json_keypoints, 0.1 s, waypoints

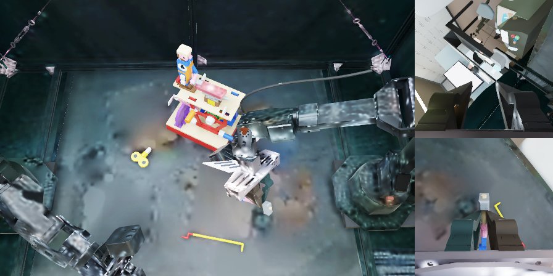R -60 -150 134, -50 -18 -85, -69 68 26, 5. L -293 77 279, -56 -76 -33, 71 -23 -67, 34. Camera -313 -21 961, 45 -1 -89, -1 -100 1
{"right": {"points": [-0.7, -129.0, 236.2, -51.9, -158.5, 131.0, -68.8, -141.7, 137.5]}, "left": {"points": [-225.3, 167.5, 319.5, -273.7, 70.4, 261.4, -312.1, 83.1, 297.5]}}

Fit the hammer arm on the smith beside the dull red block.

{"right": {"points": [-0.6, -125.9, 242.6, -53.4, -151.8, 137.5, -67.1, -138.3, 142.9]}, "left": {"points": [-223.6, 131.7, 308.9, -256.4, 24.3, 258.8, -290.4, 28.8, 300.1]}}
